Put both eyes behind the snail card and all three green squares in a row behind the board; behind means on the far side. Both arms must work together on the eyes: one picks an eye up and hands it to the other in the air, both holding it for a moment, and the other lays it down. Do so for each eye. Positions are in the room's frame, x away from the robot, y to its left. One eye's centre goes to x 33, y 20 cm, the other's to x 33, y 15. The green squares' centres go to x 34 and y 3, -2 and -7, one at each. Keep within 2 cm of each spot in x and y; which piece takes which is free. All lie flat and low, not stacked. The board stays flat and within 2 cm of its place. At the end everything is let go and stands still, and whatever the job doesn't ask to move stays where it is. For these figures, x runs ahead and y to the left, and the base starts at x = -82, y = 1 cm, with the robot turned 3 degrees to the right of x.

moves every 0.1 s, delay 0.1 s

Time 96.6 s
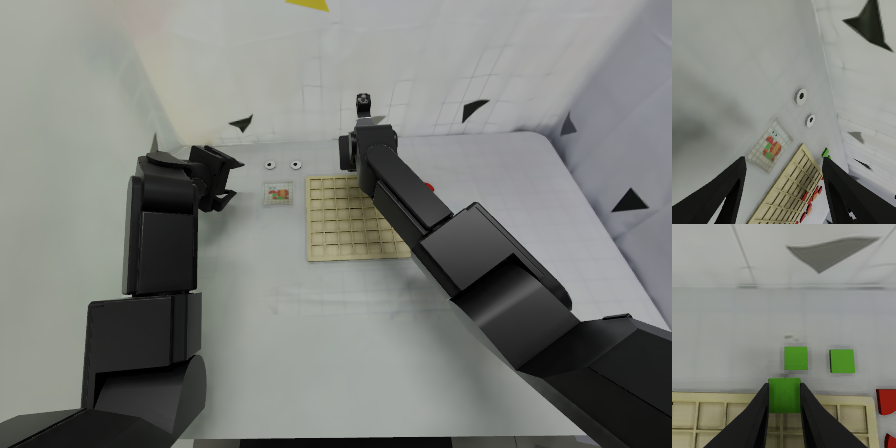C560 R508627371496583556600500507023e557589282 L449619350536571560536430562059e434603250

R483515514498501499490
R493515508
R496508504
R495504502
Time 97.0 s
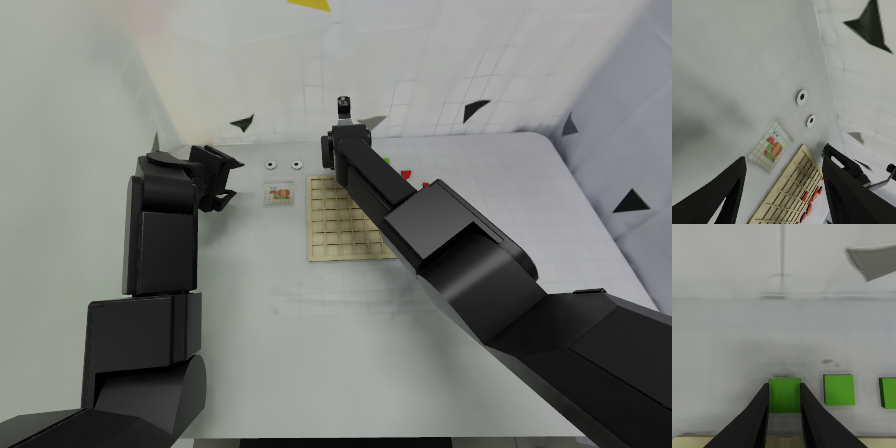C560 R504634374498584554600498505023e549584287 L449619350536571560536430562059e434603250

R495498503e502495506
R494494503e502495506
R497491505503498499490
R501494504
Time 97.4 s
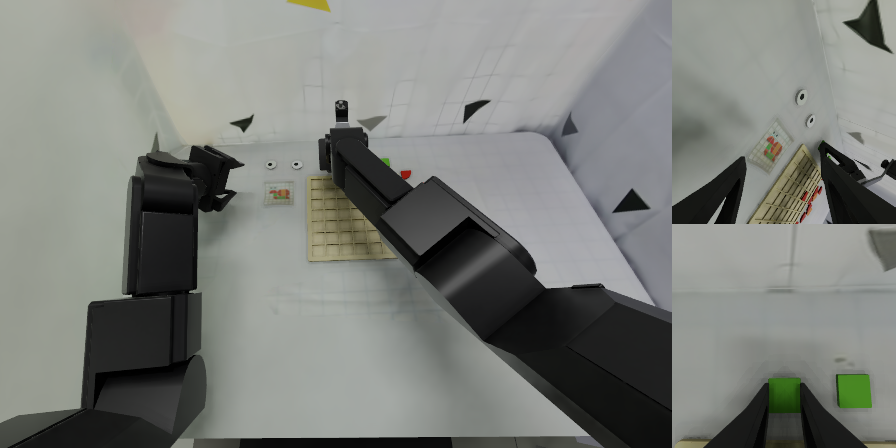C560 R502635374497585553600501505023e548583288 L449619350536571560536430562059e434603250

R500494503
R500495503
R500495503
R500495502
R500496502
R498496501
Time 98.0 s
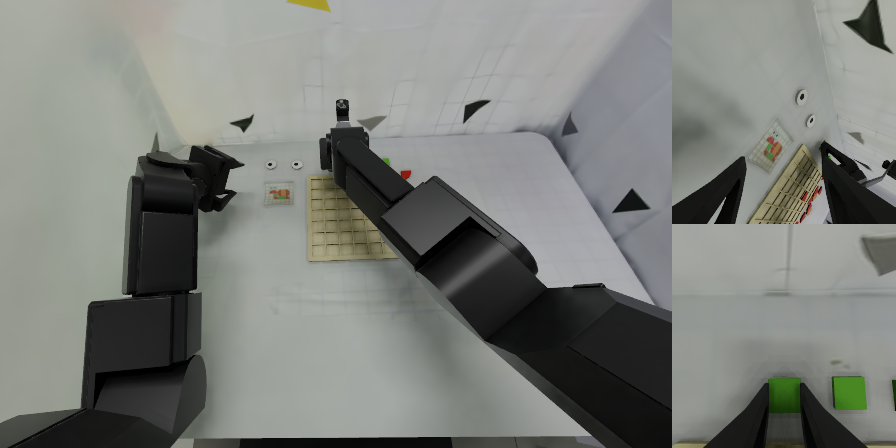C560 R503635375497584554600500505023e549583288 L449619350536571560536430562059e434603250

R499498501
hold
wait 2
R500503500
R499507500
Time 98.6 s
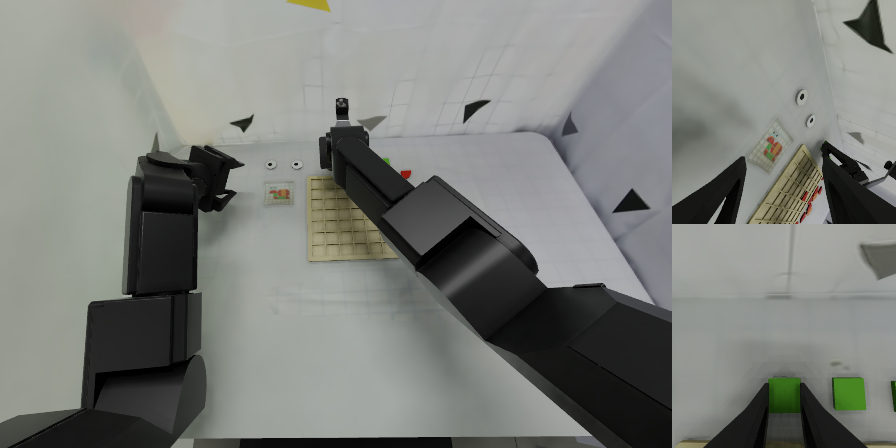C560 R503634375497584555600500506023e549583288 L449619350536571560536430562059e434603250

R500510499
R501511498
R500509497
R499506497
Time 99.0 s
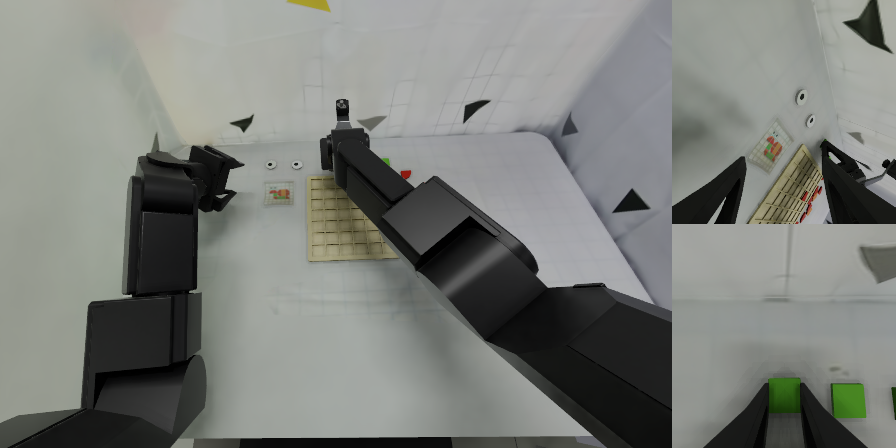C560 R503635376497583556600499506023e549583288 L449619350536571560536430562059e434603250

R498504497499501501514
R498504497499501501514
R497504497498500501511e500497503
R497504497e500497503
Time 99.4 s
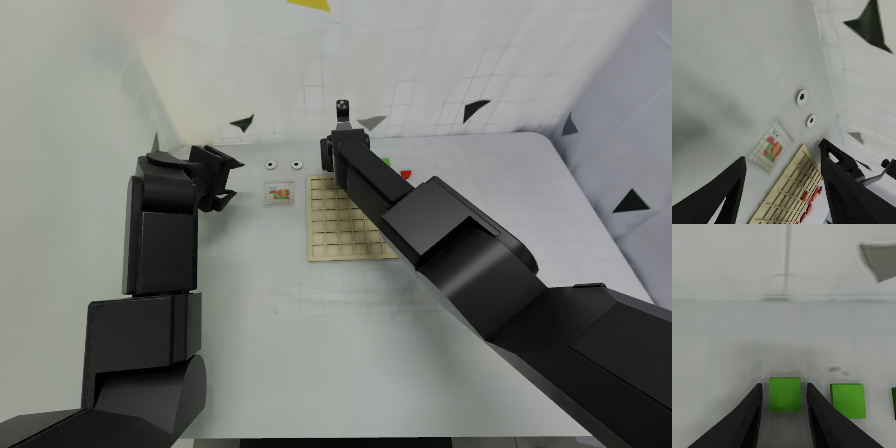C560 R503636375496584555600502505035e549583289 L449619350536571560536430562059e434603250

R501502500
R501502500
R501502499
R501493499
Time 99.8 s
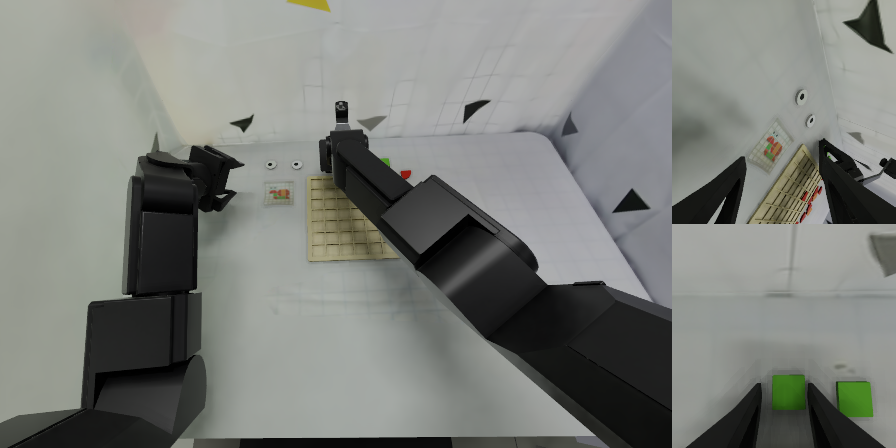C560 R503636375497584555600500506035e549583289 L449619350536571560536430562059e434603250

R501484499
R511471492
R524463485503500500500
R539465473504499501500
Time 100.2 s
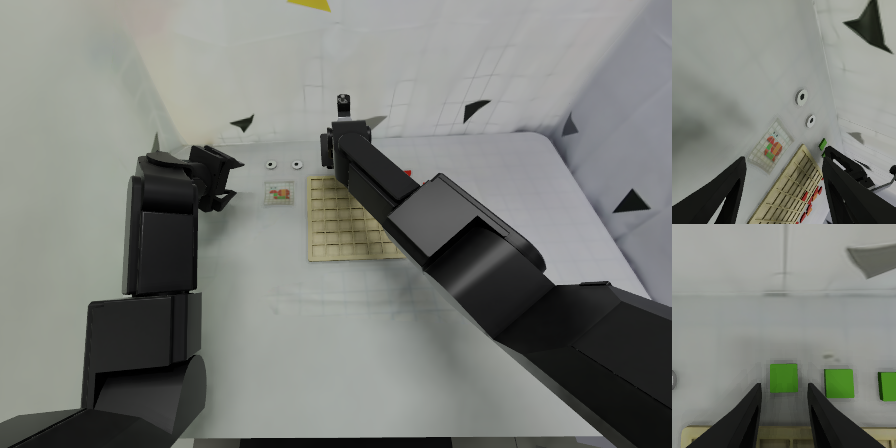C560 R507628372498585553600499504035e556584286 L449619350536571560536430562059e434603250

R544470463503498501500
R547470460504498501525
R545469461504498502525
R532474469504498502514
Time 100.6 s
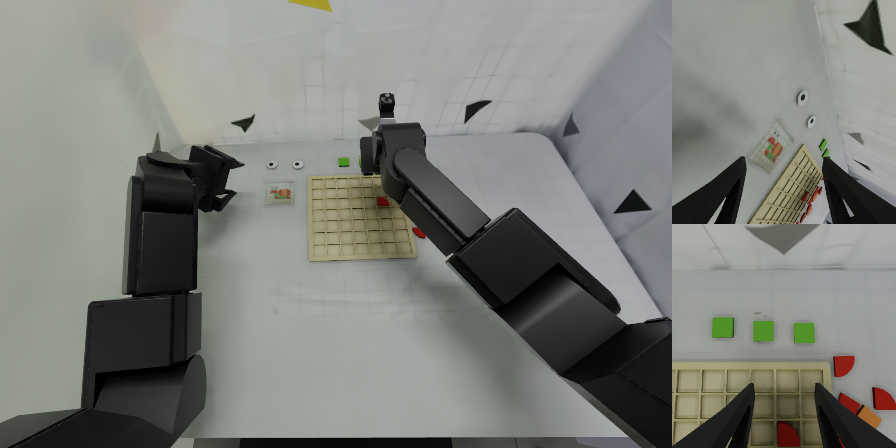C560 R525620359499585552600498505052e574589278 L449619350536571560536430562059e434603250

R523480477503499502500
R513486486e522496492
R507489491e516495497
R504495495
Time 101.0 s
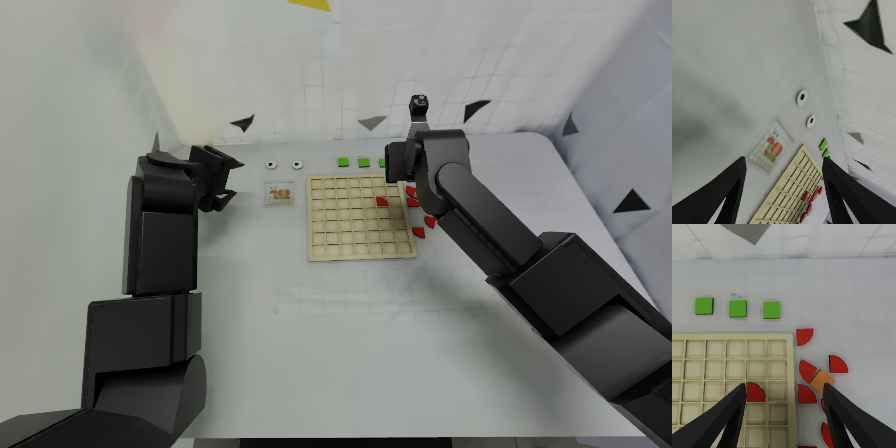C560 R535615351498584554600500504059e586590271 L449619350536571560536430562059e434603250

R498496497
R496497497
R496497497
R496497497
R496497497
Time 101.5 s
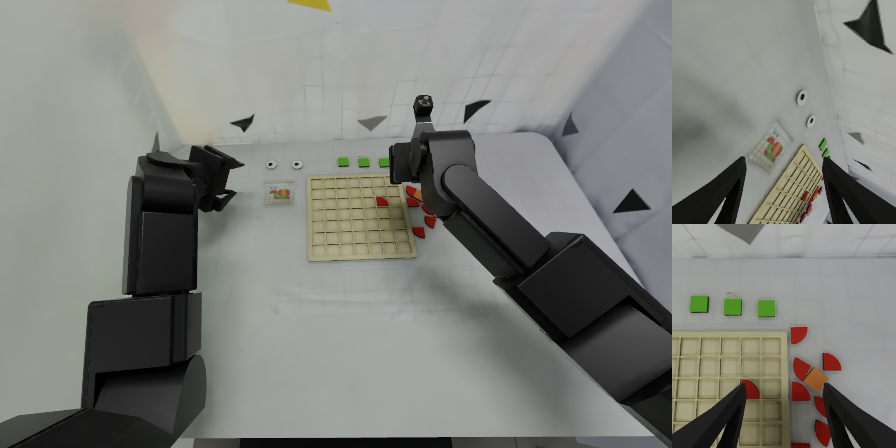C560 R535614351498584555600499505059e588589271 L449619350536571560536430562059e434603250

R498499498
hold
hold
hold
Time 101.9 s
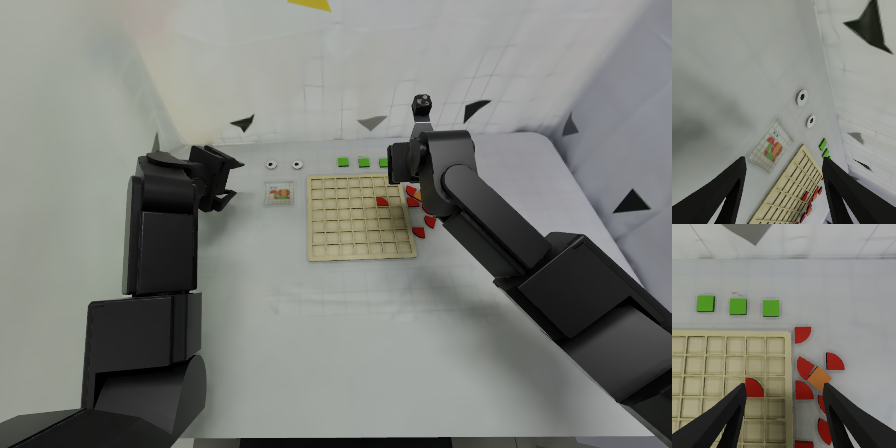C560 R535614350497584555600500505059e588589271 L449619350536571560536430562059e434603250

hold
hold
hold
hold
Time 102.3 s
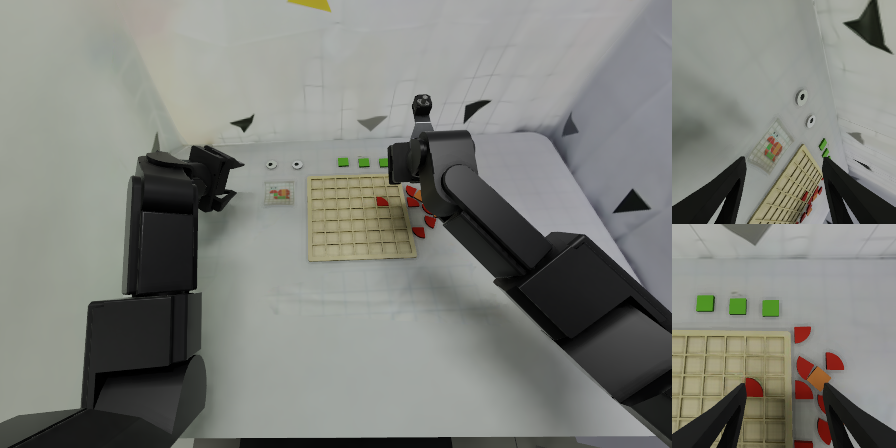C560 R535614350497584555600500506059e588589271 L449619350536571560536430562059e434603250

hold
hold
hold
hold
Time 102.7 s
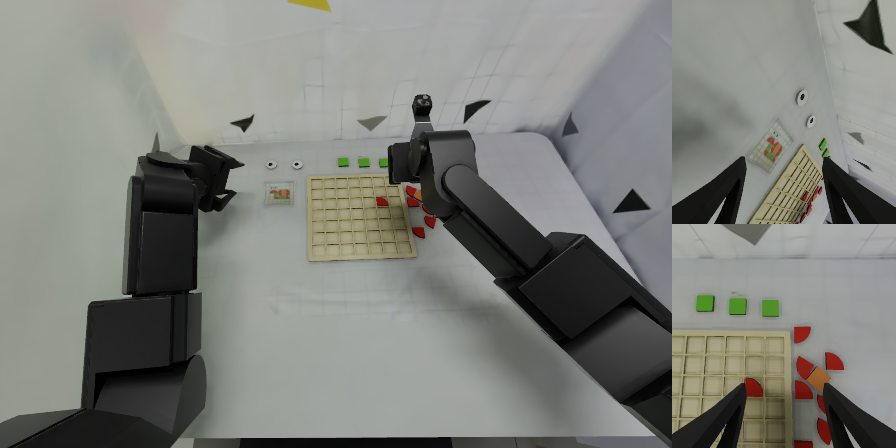C560 R535614350497584555600500506059e588589271 L449619350536571560536430562059e434603250

hold
hold
hold
hold
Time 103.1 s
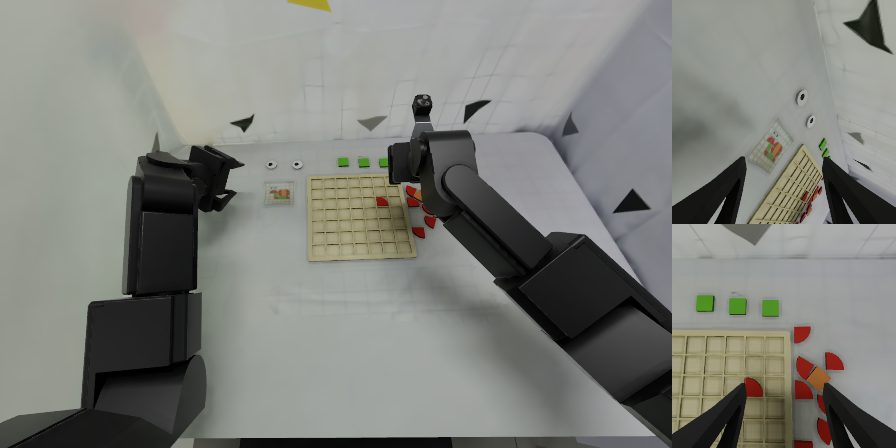C560 R535614350497584555600500506059e588589271 L449619350536571560536430562059e434603250

done
